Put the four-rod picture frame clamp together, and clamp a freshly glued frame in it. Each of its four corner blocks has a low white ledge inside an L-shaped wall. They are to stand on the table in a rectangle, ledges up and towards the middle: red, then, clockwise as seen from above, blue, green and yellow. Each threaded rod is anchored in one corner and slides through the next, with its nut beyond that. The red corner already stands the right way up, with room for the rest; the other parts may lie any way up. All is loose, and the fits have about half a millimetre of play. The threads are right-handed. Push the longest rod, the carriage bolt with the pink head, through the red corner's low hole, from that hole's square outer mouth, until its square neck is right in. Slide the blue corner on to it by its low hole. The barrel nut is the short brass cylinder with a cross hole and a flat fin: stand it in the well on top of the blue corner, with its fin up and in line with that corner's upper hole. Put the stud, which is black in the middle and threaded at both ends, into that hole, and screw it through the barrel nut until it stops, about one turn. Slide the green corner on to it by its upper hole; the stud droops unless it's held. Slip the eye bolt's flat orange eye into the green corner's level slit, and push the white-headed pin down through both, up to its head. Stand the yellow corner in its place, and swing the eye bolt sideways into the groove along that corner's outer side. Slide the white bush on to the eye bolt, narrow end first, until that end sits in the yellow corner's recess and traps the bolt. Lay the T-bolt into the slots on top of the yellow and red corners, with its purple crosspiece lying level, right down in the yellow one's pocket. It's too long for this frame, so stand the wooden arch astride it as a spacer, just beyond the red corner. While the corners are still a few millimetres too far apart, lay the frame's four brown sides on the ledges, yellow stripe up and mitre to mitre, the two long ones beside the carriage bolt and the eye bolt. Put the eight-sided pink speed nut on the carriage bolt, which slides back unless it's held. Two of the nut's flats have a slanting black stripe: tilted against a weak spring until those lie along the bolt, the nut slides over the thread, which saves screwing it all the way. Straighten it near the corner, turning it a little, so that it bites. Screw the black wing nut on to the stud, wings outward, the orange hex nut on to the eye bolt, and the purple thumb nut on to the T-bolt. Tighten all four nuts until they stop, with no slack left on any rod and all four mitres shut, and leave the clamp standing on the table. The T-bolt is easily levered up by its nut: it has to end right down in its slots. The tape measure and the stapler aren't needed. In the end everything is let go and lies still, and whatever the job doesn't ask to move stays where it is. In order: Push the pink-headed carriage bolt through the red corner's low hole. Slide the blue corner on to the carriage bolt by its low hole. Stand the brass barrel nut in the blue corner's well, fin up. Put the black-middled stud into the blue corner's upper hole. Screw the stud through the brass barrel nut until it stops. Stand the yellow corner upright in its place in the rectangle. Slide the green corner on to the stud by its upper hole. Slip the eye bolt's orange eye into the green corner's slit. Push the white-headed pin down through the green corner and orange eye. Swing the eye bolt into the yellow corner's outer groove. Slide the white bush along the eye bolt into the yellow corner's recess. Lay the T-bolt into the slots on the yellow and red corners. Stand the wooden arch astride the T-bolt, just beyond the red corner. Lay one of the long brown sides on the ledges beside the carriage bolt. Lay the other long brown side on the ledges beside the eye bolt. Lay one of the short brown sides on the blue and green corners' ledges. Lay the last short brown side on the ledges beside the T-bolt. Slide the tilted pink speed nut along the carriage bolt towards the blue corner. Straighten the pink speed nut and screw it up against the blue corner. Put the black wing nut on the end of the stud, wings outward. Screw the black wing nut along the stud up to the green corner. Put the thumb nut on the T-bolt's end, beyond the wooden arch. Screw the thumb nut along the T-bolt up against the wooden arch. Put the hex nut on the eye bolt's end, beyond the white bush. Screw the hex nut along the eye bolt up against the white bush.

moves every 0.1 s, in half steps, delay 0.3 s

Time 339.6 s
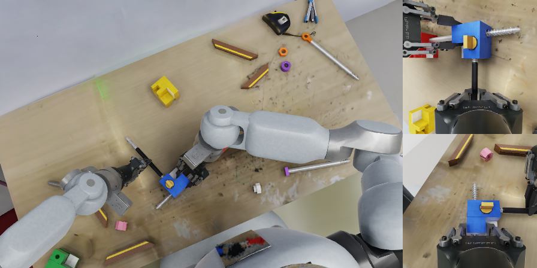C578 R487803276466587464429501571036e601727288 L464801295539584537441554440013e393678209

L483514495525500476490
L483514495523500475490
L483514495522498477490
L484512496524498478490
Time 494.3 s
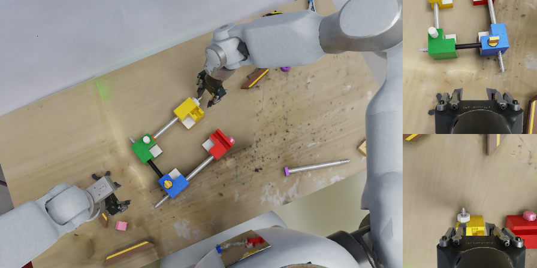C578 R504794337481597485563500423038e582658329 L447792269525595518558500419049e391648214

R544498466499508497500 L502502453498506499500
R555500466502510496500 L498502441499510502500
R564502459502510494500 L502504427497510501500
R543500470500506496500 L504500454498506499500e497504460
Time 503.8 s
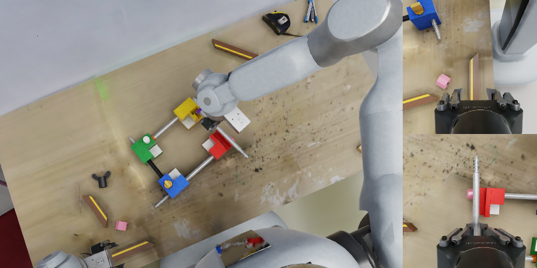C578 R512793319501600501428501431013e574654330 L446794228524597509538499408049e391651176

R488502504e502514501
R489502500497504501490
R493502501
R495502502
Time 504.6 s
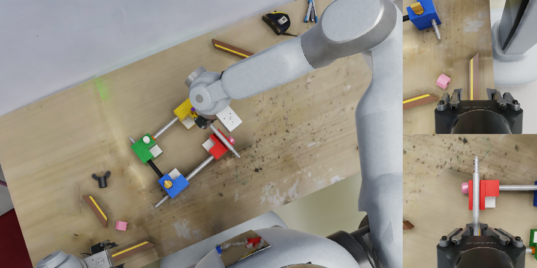C578 R508793320501600501425501434013e572656330 L446794228524597509538499408049e391651176

R499508497
R498516499
R498516499
R499512502
R501510503
R501510503
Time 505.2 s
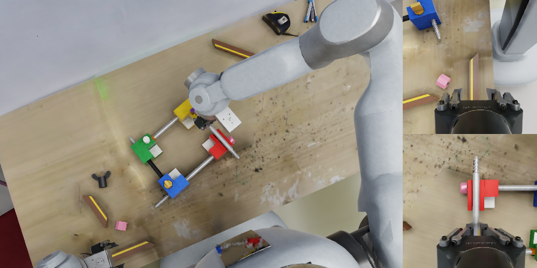C578 R508795320501600500425501434013e572658330 L446794228524597509538499408049e391651176

R502510501
R502510501
R501512503e506518500
R499512502e507520499
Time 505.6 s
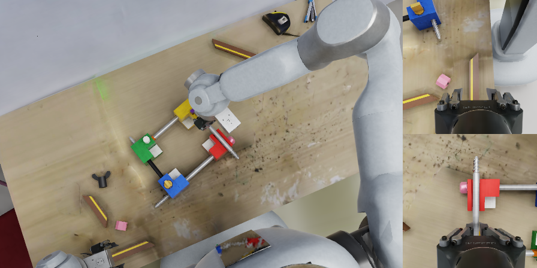C578 R507797320501600500425501434013e571659329 L446794228524597509538499408049e391651176

R499510502
R499508502
R500510500
R500510500
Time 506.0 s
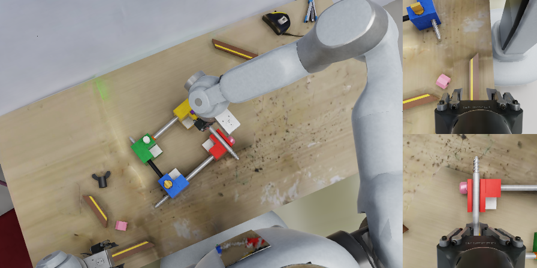C578 R508799320501600501425501434013e572662329 L446794228524597509538499408049e391651176

R500506500
hold
hold
hold
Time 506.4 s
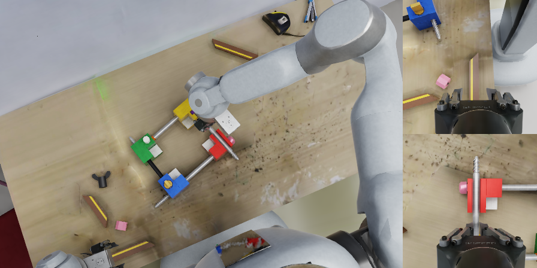C578 R508801320501600500425501434013e571663329 L446794228524597509538499408049e391651176

R500500500500500500514
R500500500500500500514
R500500500500500500512
hold
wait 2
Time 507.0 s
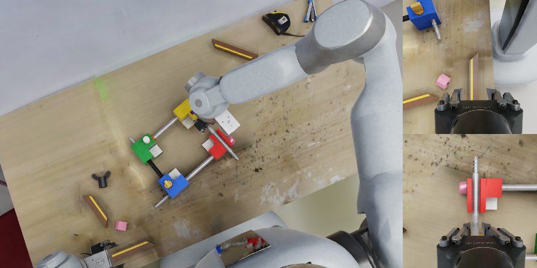C578 R507801320501600500425501434024e571663329 L446794228524597509538499408049e391651176

hold
R499474497
R499448493
R513432490508492501536
R537432485513484499536
R559466477515476495525e543478500
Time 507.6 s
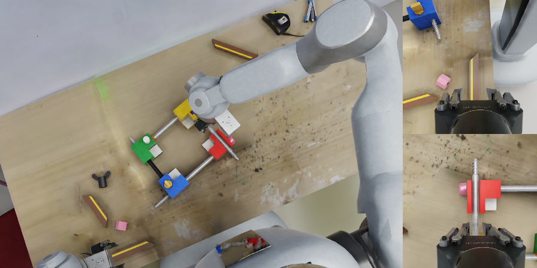C578 R508798319501600500425501434026e572661329 L446794228524597509538499408049e391651176

R567496480519472495507e539500499
R551508476510482496500
R553506476507480494500
R563506489514474493500
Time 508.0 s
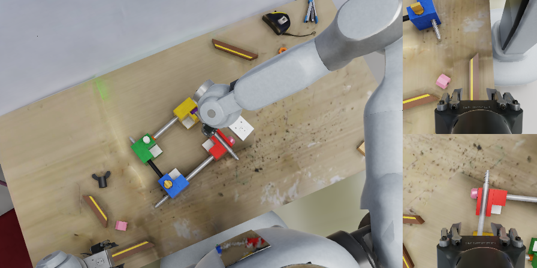C578 R515789319502599513434511426060e578654330 L446794228524597509538499408049e391651176

R552506484507482492500
R551506482506482490500
R562506491513474488500
R552506484508480490500e518510499
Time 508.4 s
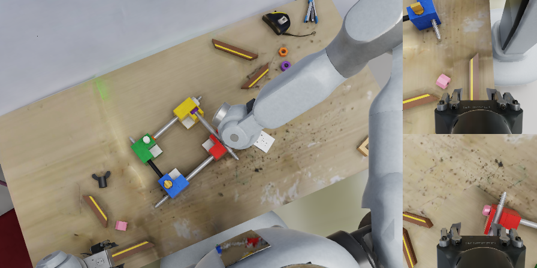C578 R526790315503598521447519418061e582654329 L446794228524597509538499408049e391651176

R553506483505480489500e520512499
R563508485507474488500
R554508483505482489500
R557508482503482486500
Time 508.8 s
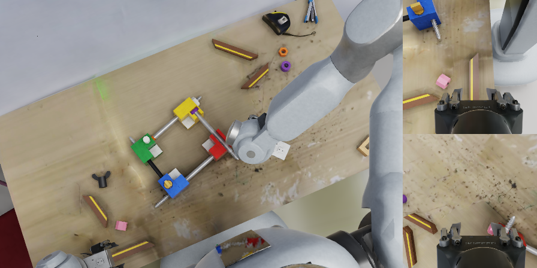C578 R537791314506595529462529412061e583655329 L446794228524597509538499408049e391651176

R564508487506474485500
R555508482503480486500
R557508482502482484500
R563508485501476481500e494512500
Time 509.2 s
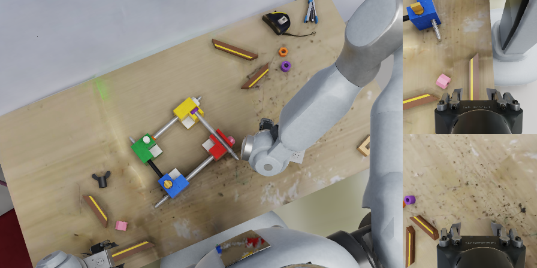C578 R548793313509593535479536409061e583656329 L446794228524597509538499408049e391651176

R554506485500482485500e496510500
R554506485501484483500
R564508487501478477500
R549508486501482483500
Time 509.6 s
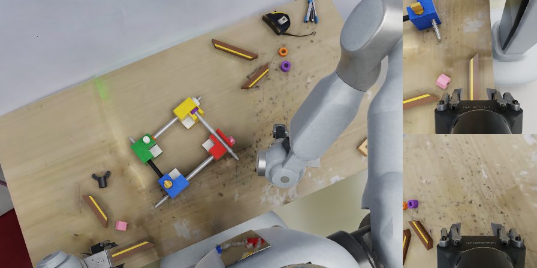C578 R558794311513591539496540408061e582658329 L446794228524597509538499408049e391651176

R549506486501484483500
R563508483500480474500e441520497
R547508485499484480500e441512497
R544506492501484481500
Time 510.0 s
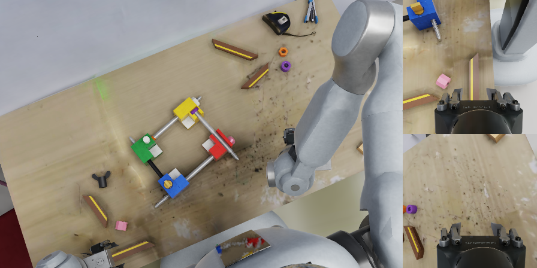C578 R570796309520588542514540409061e577661329 L446794228524597509538499408049e391651176

R562508491500482474500
R546508489499488480500
R544508492502488479500e454532490
R560508490501482472500e444546484
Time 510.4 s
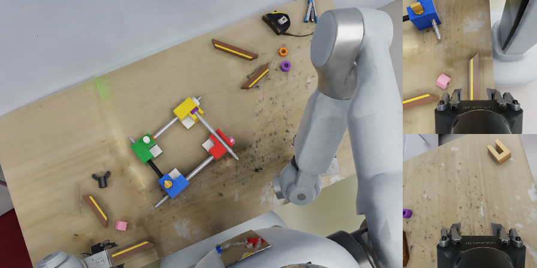C578 R581797306529584545531536412061e568665329 L446794228524597509538499408049e391651176

R541506491499486480500
R542506491500488478500
R558508491501486470500
R569512485501484466500
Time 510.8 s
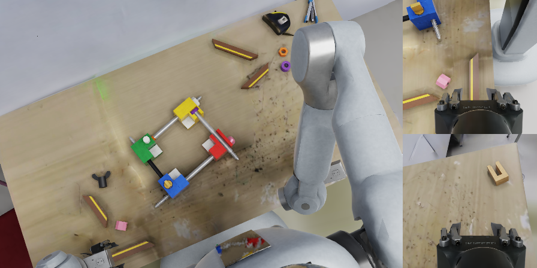C578 R591799304537579549544531416061e560672327 L446794228524597509538499408049e391651176

R565512488501484466500e454572464
R538510492499490480500e463542474
R528508496501490483500
R539504494503490477500
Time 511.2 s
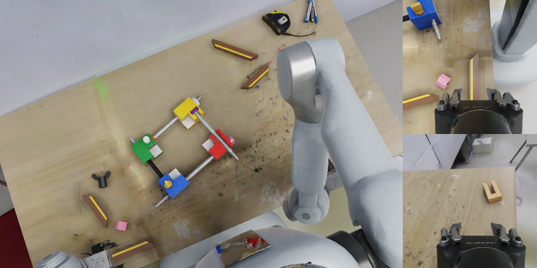C578 R604800301549569554559519421061e554683322 L446794228524597509538499408049e391651176

R538508492502490479500
R521506496500494489500
R516502498501496492500
R519500497502496490500
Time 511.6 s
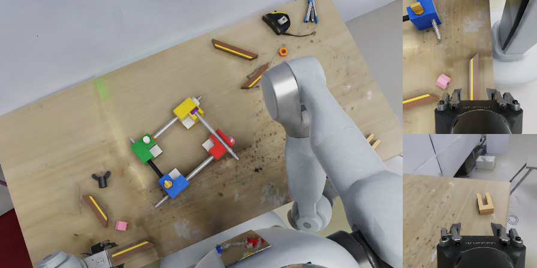C578 R611801300555561557565511425061e549692317 L446794228524597509538499408049e391651176

R519502495500494489500
R516502498499496491500e487518484
R512500498501498492500e486514486
R509500499502496494500
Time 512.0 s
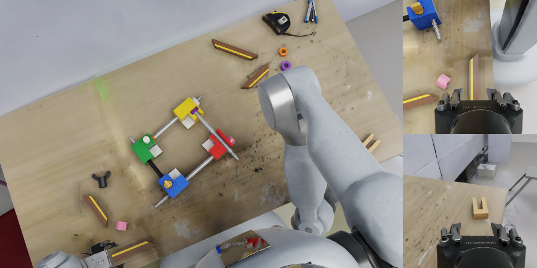C578 R617801299558555560569506428061e547698314 L446794228524597509538499408049e391651176

R509502499500496496500
R512500498500498494500
R512498498500498494500
R504500500
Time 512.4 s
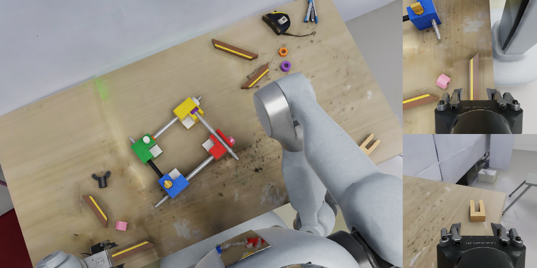C578 R619801298559552561571503429061e546701311 L446794228524597509538499408049e391651176

hold
hold
hold
hold
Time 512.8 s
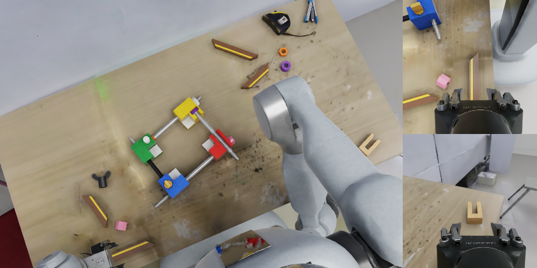C578 R621801298560550562571501430061e546703310 L446794228524597509538499408049e391651176

R513510516
R524518527
R528512527
R522512520
R519512517
R516510513
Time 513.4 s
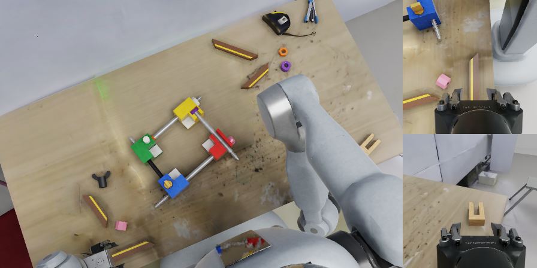C578 R623804302560551562572501430061e548703311 L446794228524597509538499408049e391651176

R515508511
R512506507
R509504504
R509504504
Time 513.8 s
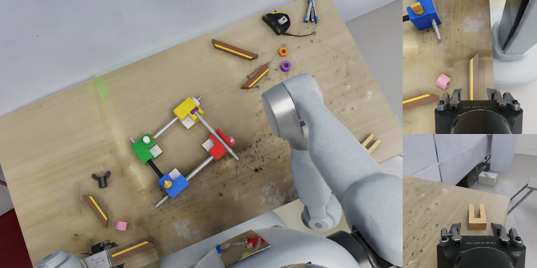C578 R626806305560550562572501430061e550703312 L446794228524597509538499408049e391651176

R511506505
R511506505
R510506502
R508502501
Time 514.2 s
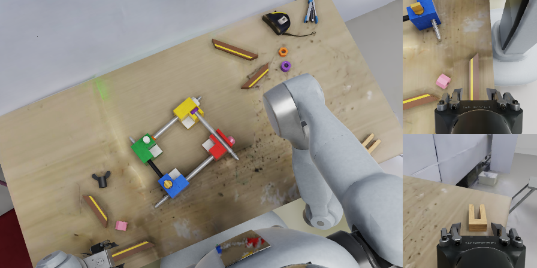C578 R628807306560550562572501430061e551703312 L446794228524597509538499408049e391651176

R506500500500500500460
R504500500500500500460
R503500499500500500460
R503500499500500500464
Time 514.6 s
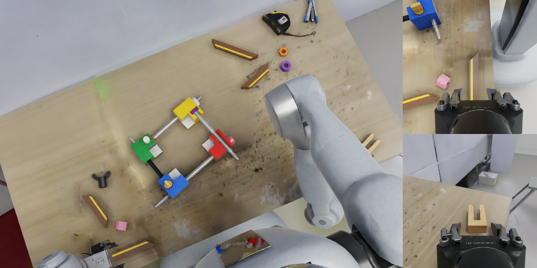C578 R629808307560550562572501430055e552704311 L446794228524597509538499408049e391651176

R503500499500500500464
R503500499500500500464
hold
hold
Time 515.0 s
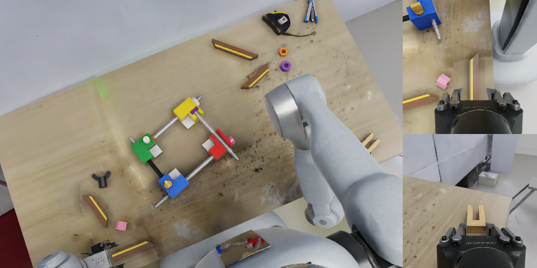C578 R629808307560550562572501431036e552704312 L446794228524597509538499408049e391651176

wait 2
R500470496
R500438494502502501490
R479436494504504512490
R452450496506506526490e507442535
R441468495509510532490e515448532
R441482495508512533490
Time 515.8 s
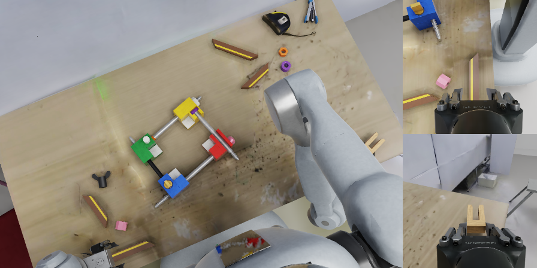C578 R630802306560550563571502430036e552701313 L446794228524597509538499408049e391651176

R436490498507512535490
R439490497508512533490
R437490496508512533490
R438492494505514535490e535464521
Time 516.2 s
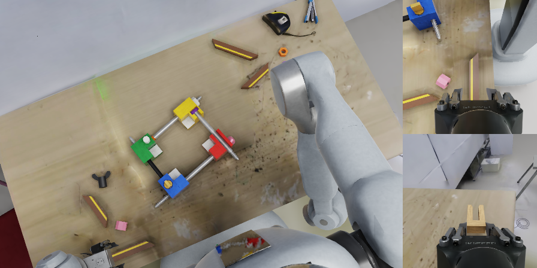C578 R617795306550560563563524426036e554690320 L446794228524597509538499408049e391651176

R437490496503514534490e539464520
R440490495503516534490
R437490496503516534490
R437490496503516534490
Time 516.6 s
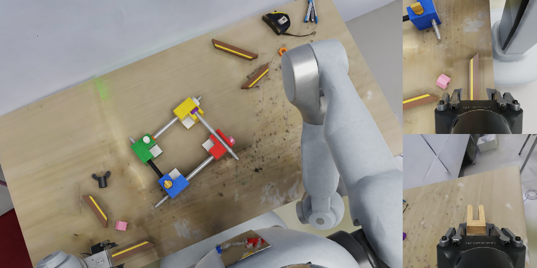C578 R603794306540568562548543423036e558683323 L446794228524597509538499408049e391651176

R434490497503516534490
R436490498502516533490
R436490498500516532490
R437490496500518532490
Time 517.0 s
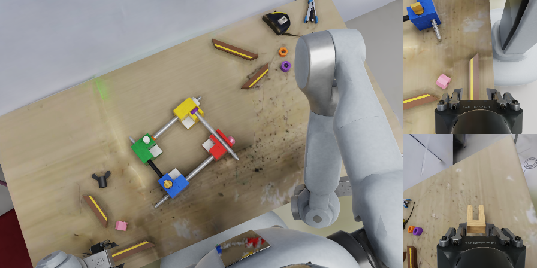C578 R590793305529575560526554420036e564677326 L446794228524597509538499408049e391651176

R434490497499518534490e510472506
R434492497497518533490e508472506
R434490497495516533490
R434490497495518533490
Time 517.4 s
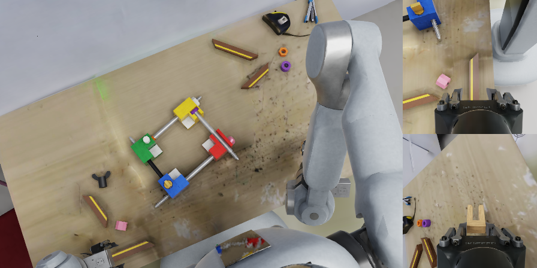C578 R577792304517580558502558419036e569672328 L446794228524597509538499408049e391651176

R436490498495518533490
R434490497493518532490
R436490498492520531490e514476503
R432490498492520531490e512478503
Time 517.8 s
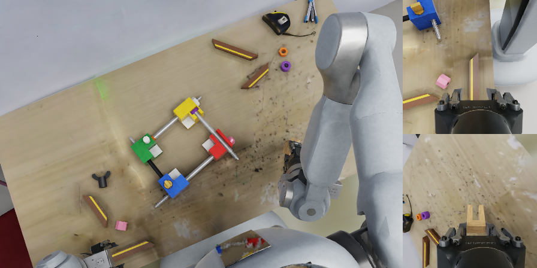C578 R564790304504584554477554419036e573667329 L446794228524597509538499408049e391651176

R434490499492518531490
R434490497490518530490
R436490498490520530490
R434488499490520530490
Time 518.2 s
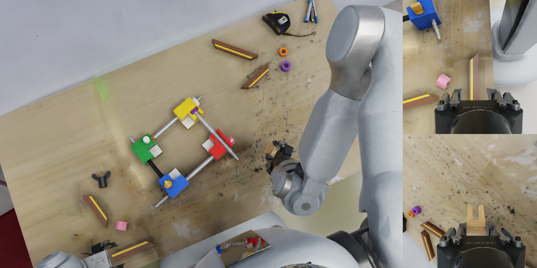C578 R550789303492587549454541421036e577664329 L446794228524597509538499408049e391651176

R461494499493510517490
R468496500492510514490
R460494499491512518490
R458492502492512519490
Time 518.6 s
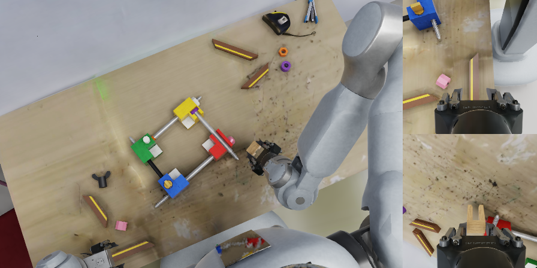C578 R538788302480587545438524426036e585663329 L446794228524597509538499408049e391651176

R476496501496508509490
R481498499497506507490e526516494
R477498497496506509490e533518492
R482498497494506508490
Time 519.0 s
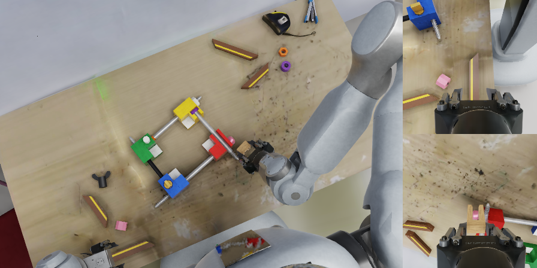C578 R531787302474587542430513430036e589663328 L446794228524597509538499408049e391651176

R482498497495504507490
R486498498498504506490
R486498498498502506490
R487498499498502506490e522512494
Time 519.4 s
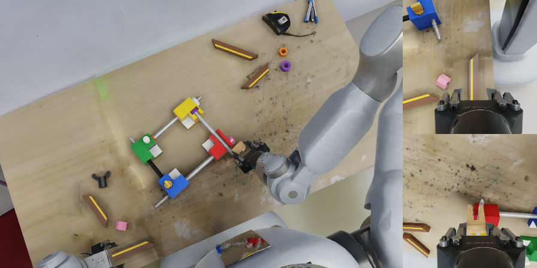C578 R528786301471587540427507432036e594666327 L446794228524597509538499408049e391651176

R488498502498504506490e525514493
R490498498497504503490
R492498499
R494498500
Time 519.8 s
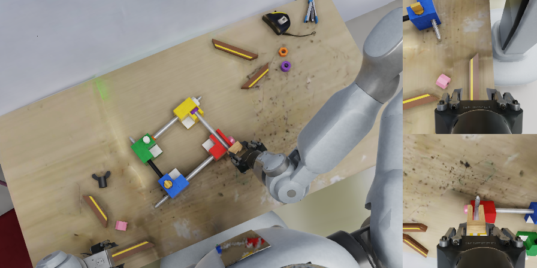C578 R525786301469586539426504433036e596667327 L446794228524597509538499408049e391651176

hold
hold
R498504499
R497508501502498501490
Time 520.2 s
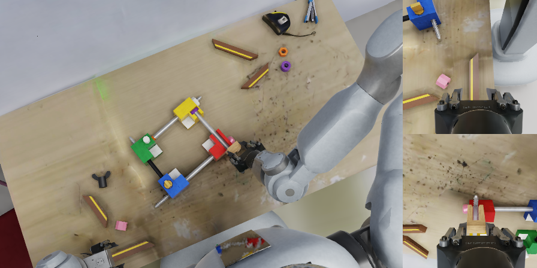C578 R524786301469587539424502435036e597668326 L446794228524597509538499408049e391651176

R498510499
R501512498
R501510498e513512495
R500510500e516514493
R504518502
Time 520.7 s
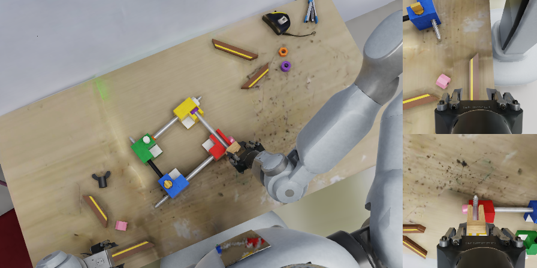C578 R524787301468586539425502434036e597669326 L446794228524597509538499408049e391651176

R501524503
R500528500
R500528500
R500522500e509518493
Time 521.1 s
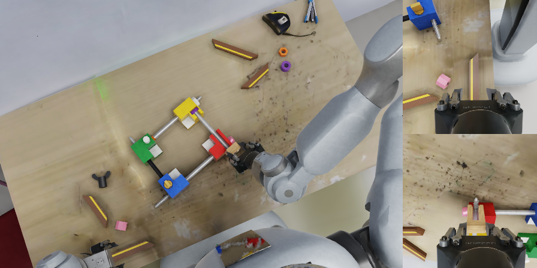C578 R524790301468586539425502434036e598672325 L446794228524597509538499408049e391651176

R500518500e511516494
R502516501
R499514502
R499512502
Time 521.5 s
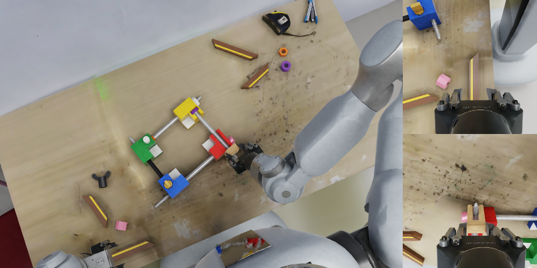C578 R524795302468586539425502434036e597676325 L446794228524597509538499408049e391651176

R499508502
R498508499
R498510499
R498510499e509512495
